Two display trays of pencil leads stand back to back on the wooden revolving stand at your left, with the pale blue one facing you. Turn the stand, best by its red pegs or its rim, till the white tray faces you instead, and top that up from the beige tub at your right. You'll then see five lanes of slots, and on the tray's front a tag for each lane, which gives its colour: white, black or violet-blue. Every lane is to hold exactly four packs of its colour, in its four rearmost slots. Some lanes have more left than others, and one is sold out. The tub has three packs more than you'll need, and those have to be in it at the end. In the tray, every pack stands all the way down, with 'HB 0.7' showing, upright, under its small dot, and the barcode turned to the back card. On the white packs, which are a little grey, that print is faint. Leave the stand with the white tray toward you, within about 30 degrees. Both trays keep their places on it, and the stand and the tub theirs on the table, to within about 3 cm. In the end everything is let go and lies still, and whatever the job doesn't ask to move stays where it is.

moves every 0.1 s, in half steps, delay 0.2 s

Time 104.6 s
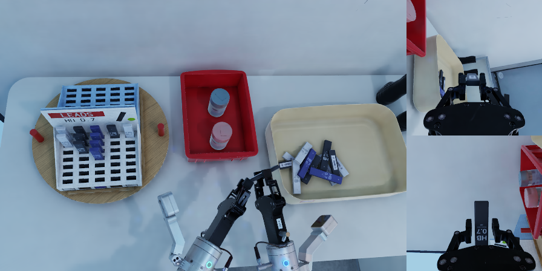C569 R549673296479483596482597513031e627685182 L539672290553500585521403488019e437648196

R508516453 L456498483
R521518462497496490500 L452500498492500517490
R539512460500492482500 L441498507486502531490
R551516476499488472500 L425486519489500537490
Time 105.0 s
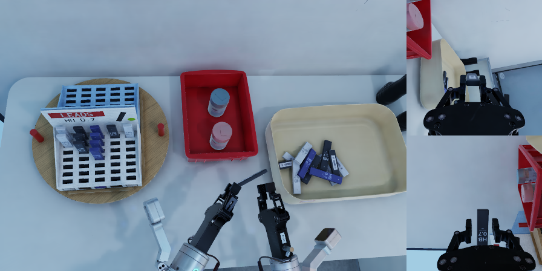C569 R551674289477484596484598513031e633683178 L532673287553507585526404491019e433642192

R553514498498484466500 L429484520489502537490
R559504513500484464500 L431486520489502537490
R558498517500486464500e581446510 L429484522491500539490
R558502517500486464500e575442509 L429484522489500539490
